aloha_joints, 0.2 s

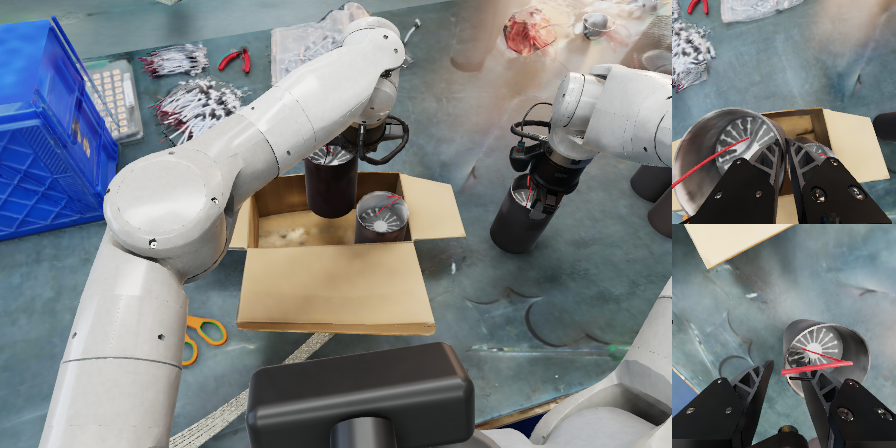R joints -143 51 100 -69 65 17 55, 461 -423 158, 0 0 -100, 88 -47 0, 31. L joints -9 -98 8 -44 -161 48 68, 567 -95 248, 33 -5 -94, -22 -97 -2, 4. Camera -4 21 849, 57 -8 -82, -14 -99 0
[-0.154, -1.708, 0.140, -0.769, -2.810, 0.836, 1.192, 0.05, -2.500, 0.890, 1.739, -1.211, 1.140, 0.301, 0.955, 0.38]

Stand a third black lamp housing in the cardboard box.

[-0.128, -1.717, 0.153, -0.759, -2.777, 0.828, 1.160, 0.00, -2.519, 0.886, 1.744, -1.207, 1.145, 0.297, 0.943, 0.39]
